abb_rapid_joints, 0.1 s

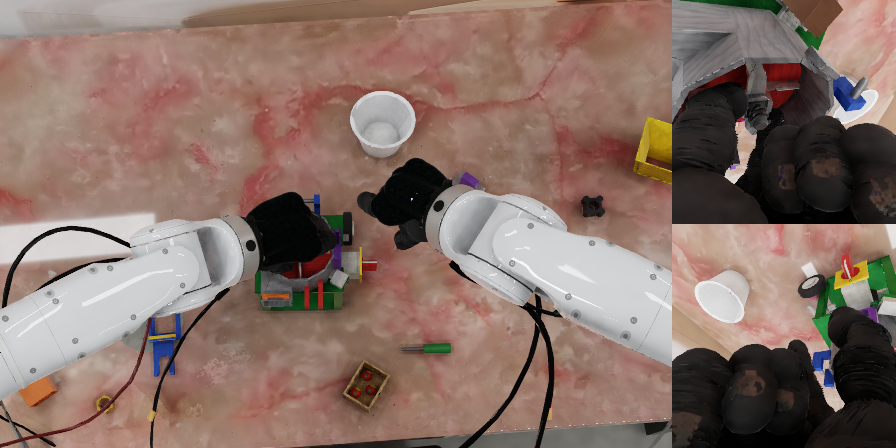R joints -22 -27 6 -117 -32 5 30, 442 -129 216, -12 24 -96, -92 -38 2, 33, tips 9 -123 200, 6 -170 199, 8 -122 129, 21 -120 123, 32 -118 111. L joints 25 -50 0 -99 49 -11 -14, 439 -3 149, -11 -15 -98, 67 -74 4, 25, tips -7 123 188, -8 164 191, -1 122 126, 9 123 120, 18 125 100. Camera 79 -20 1214, 34 -3 -94, -9 -100 0
T_ROB_R: MoveAbsJ [-22.0,-27.2,6.0,-116.9,-31.5,5.3,30.4], vmax, fine, tool0;
T_ROB_R: g_MoveTo 32.5;
T_ROB_R: Set_thumb [8.6,-123.4,199.6];
T_ROB_R: Set_index [6.3,-169.7,198.8];
T_ROB_R: Set_middle [8.2,-121.7,129.4];
T_ROB_R: Set_ring [21.2,-120.3,123.2];
T_ROB_R: Set_little [31.5,-117.9,111.2];
T_ROB_L: MoveAbsJ [25.4,-49.6,0.4,-98.5,49.3,-11.0,-14.2], vmax, fine, tool0;
T_ROB_L: g_MoveTo 25.4;
T_ROB_L: Set_thumb [-7.0,123.2,188.2];
T_ROB_L: Set_index [-8.2,164.4,190.5];
T_ROB_L: Set_middle [-0.8,121.8,125.6];
T_ROB_L: Set_ring [8.8,122.8,119.8];
T_ROB_L: Set_little [17.8,124.6,100.4];

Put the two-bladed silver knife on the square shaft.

T_ROB_R: g_MoveTo 35.3;
T_ROB_R: Set_thumb [8.8,-123.5,199.6];
T_ROB_L: MoveAbsJ [25.2,-49.6,0.3,-98.4,49.0,-11.4,-14.2], vmax, fine, tool0;
T_ROB_L: g_MoveTo 33.4;
T_ROB_L: Set_middle [-0.8,121.8,125.5];
